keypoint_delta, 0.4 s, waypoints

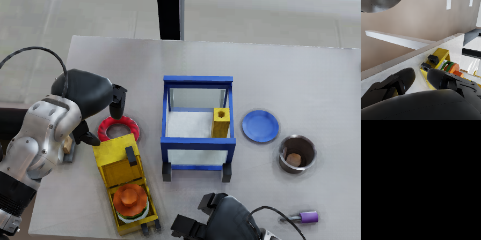R -1 728 193, -71 68 16, -68 -73 9, 16, tips -14 75 126, -15 98 121, -50 42 51. L -127 641 345, 9 100 -3, 57 -2 82, 43, tips -3 49 122, 0 103 125, 41 35 57. Camera 773, -1 87 49, 100 1 0

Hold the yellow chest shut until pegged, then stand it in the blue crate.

R478501483512500529521518520t501502499i501498499 L488513533509497492517498497t500500500i500499500
